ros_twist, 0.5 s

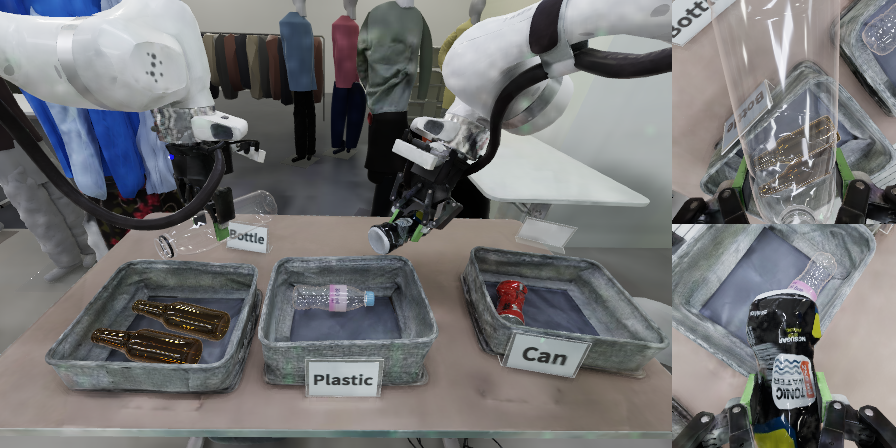R 500 -142 176, -23 43 -87, 79 61 9, 53. L 481 229 182, -8 0 -100, -62 -78 5, 71. Camera 39 7 494, 83 -2 -56, -1 -100 3

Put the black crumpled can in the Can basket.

right_twist: {linear: {x: -0.040, y: -0.137, z: -0.019}, angular: {x: -0.07, y: 0.09, z: -0.22}}
right_gripper: {position: 0.013}
left_twist: {linear: {x: -0.049, y: -0.103, z: 0.000}, angular: {x: -0.04, y: 0.04, z: -0.41}}
left_gripper: {position: 0.031}
